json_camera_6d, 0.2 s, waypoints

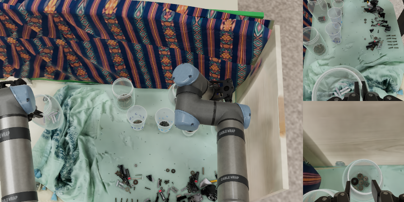R 261 32 1339, 52 36 77, -8 92 -38, 35. L -359 42 1167, 52 36 78, -8 92 -38, 7. Camera 1459, 0 -38 -92
{"right": {"position": [0.261, 0.032, 1.339], "rotation": [0.847, -0.139, -0.512, -0.079, 0.921, -0.380], "gripper": 0.035}, "left": {"position": [-0.359, 0.042, 1.167], "rotation": [0.851, -0.135, -0.508, -0.078, 0.923, -0.376], "gripper": 0.007}}

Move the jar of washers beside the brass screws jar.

{"right": {"position": [0.290, 0.075, 1.324], "rotation": [0.848, -0.135, -0.513, -0.083, 0.921, -0.380], "gripper": 0.036}, "left": {"position": [-0.360, 0.043, 1.167], "rotation": [0.850, -0.137, -0.508, -0.076, 0.924, -0.376], "gripper": 0.000}}
